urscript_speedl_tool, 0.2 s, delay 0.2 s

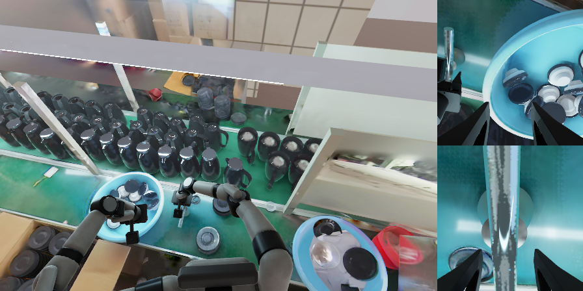R -201 1122 468, 0 100 0, -99 0 12, 44. L -342 900 316, -2 98 18, -99 0 -14, 35. Camera 1173, -1 79 62, 100 1 0

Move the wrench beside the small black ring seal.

speedl(in_tool([0.034, -0.001, -0.209, 0.01, 0.01, 0.01]), a=5) # right
rq_move(128) # right
speedl(in_tool([0.000, 0.000, 0.000, 0.00, 0.00, 0.00]), a=5) # left
rq_move(152) # left
